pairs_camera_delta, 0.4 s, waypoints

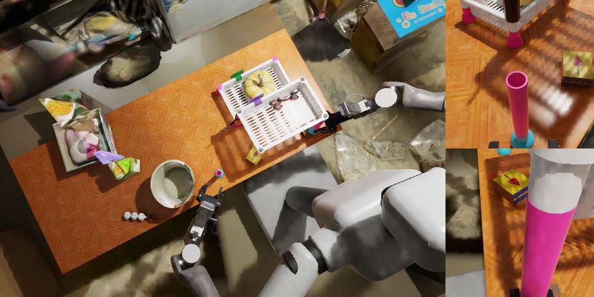R 360 -81 1182, -80 36 48, -30 -93 20, 20. L -33 146 1128, 32 -76 56, 92 38 -1, 44. Camera 1258, 0 -9 -100

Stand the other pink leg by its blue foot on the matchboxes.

R: position x=+0 y=+0 z=+0 grip=-20 | L: position x=+0 y=+10 z=+41 rotation rx=+0.0 ry=+0.7 rz=-4.8 grip=+1
